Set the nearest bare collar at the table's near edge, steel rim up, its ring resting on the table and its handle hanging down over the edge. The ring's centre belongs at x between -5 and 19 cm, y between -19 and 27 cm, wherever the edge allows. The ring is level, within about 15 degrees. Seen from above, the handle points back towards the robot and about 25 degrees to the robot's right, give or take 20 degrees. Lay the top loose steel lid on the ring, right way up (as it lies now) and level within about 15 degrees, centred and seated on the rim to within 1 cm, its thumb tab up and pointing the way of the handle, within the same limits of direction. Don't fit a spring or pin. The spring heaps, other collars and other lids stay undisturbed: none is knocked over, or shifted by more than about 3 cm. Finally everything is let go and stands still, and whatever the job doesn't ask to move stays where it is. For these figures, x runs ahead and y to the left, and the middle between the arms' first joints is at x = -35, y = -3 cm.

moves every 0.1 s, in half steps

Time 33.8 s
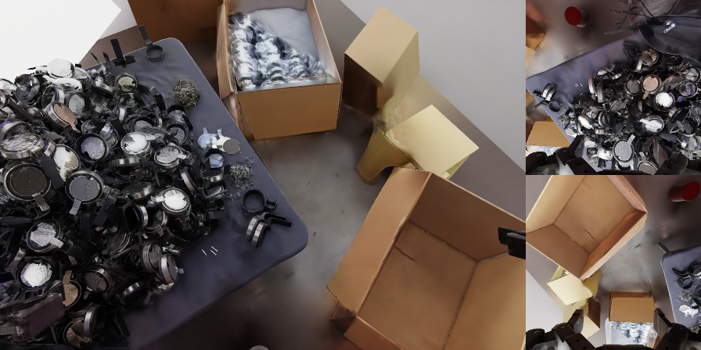C564 R597620288494588547401501485088 L419621265496588547401502487088

R497504501500502500460
R494508504498506499460
R476528513495520496460
R458548522493534492490
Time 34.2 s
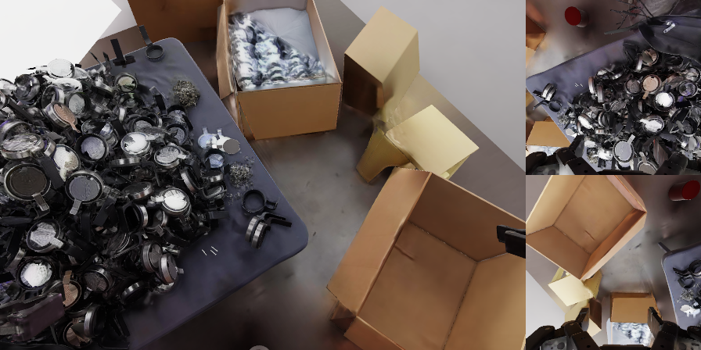C564 R596622289496588547401502488068 L419621265496588547401502487088

R428584538486560489460
R402612550480580486460
R378636563476598486472
R361652570472612484472
